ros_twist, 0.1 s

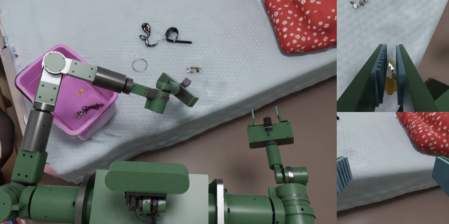R 396 -409 158, 94 -2 -33, 9 -95 31, 86. L 478 -97 133, 35 -30 -89, -63 -78 1, 10. Camera -42 -31 1237, 36 0 -93, 4 -100 2

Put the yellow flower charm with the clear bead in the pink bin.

right_twist: {linear: {x: 0.000, y: 0.000, z: 0.000}, angular: {x: 0.00, y: 0.00, z: 0.00}}
right_gripper: {position: 0.086}
left_twist: {linear: {x: 0.012, y: 0.236, z: 0.143}, angular: {x: 0.07, y: 0.06, z: 0.09}}
left_gripper: {position: 0.004}
